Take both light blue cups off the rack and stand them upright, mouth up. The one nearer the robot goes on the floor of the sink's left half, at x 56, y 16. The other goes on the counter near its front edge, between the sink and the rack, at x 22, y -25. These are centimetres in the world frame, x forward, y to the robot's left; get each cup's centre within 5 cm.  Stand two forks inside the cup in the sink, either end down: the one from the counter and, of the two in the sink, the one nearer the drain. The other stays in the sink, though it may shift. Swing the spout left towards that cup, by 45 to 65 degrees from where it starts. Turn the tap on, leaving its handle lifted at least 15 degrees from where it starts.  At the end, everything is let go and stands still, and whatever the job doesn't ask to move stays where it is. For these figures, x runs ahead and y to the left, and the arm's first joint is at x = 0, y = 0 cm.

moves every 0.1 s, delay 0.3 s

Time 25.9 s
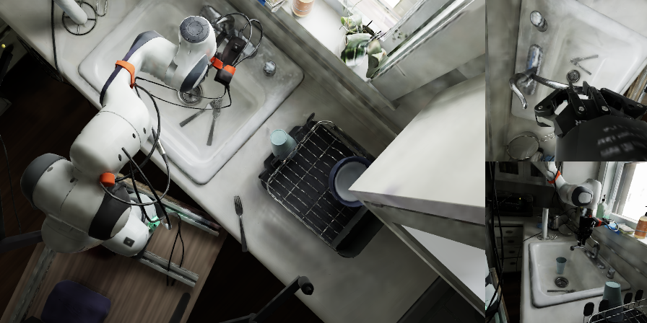C588 R474821327499600499460499409031e418704234

R462508517501518499500
R456500521501524498500
R454497524501530498500
R455497526500532498500
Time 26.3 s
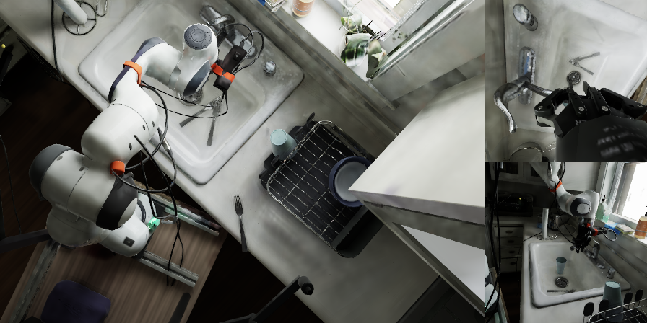C588 R468830329498600499451498413031e419706238

R459497530500534498500
R464498534500534498500
R470498540500534498500
R473500543499534498500
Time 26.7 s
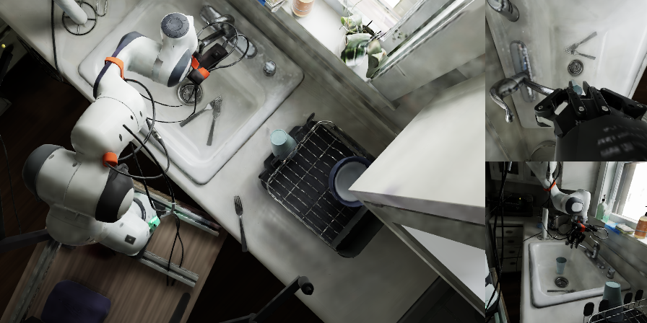C588 R454830337498600499428498431031e417706241

R478500546499534498500
R482500546498533498500
R488500542497529498500
R494500537497525497500
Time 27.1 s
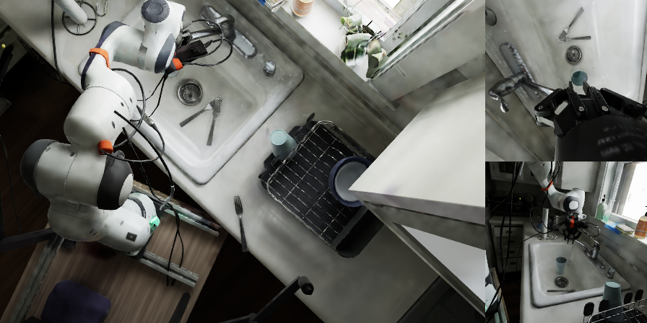C588 R443829349498600501409498458031e416709246

R500500526497518497500
R504499517497513497500
R507498508498508497500
R509497503498505496500
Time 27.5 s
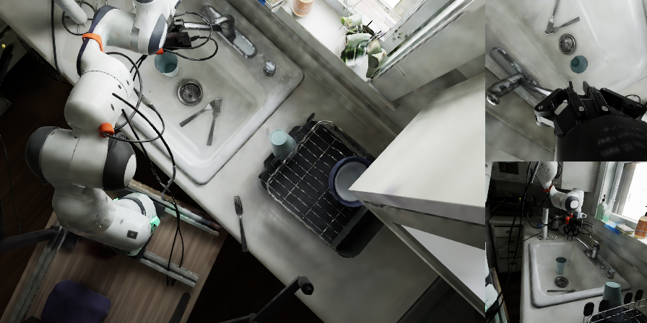C588 R437830361497600502402497483031e416712254

R509497499498503496500
R508497497498502496500
R508497497498501496500
R508497497498501496500
